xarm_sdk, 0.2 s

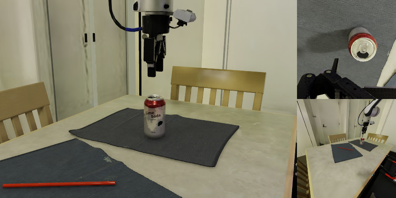R 590 -190 190, 0 -2 -100, -21 98 -2, 88. Camera 229 534 326, 45 -86 -25, -88 -47 0
arm.set_servo_cartesian([589.9, -190.2, 190.4, -179.0, -0.2, -168.1])
arm.set_gripper_position(850)

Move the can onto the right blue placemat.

arm.set_servo_cartesian([591.0, -188.8, 184.4, -180.1, 0.0, -168.5])
arm.set_gripper_position(848)
